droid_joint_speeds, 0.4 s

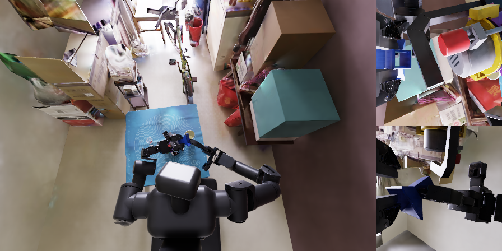R joints -21 -58 71 -105 60 3 -52, 351 -49 312, 44 83 33, -29 -21 93, 27. L joints 16 18 -7 -139 165 -18 63, 344 7 334, 35 -88 -33, 91 23 34, 28. Camera 74 -34 1341, 35 0 -94, -2 -100 -1

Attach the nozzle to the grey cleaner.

[-0.02, 0.02, 0.00, -0.01, 0.00, 0.00, 0.04, 0.66, 0.00, 0.00, 0.00, 0.00, 0.00, 0.00, 0.00, 1.00]
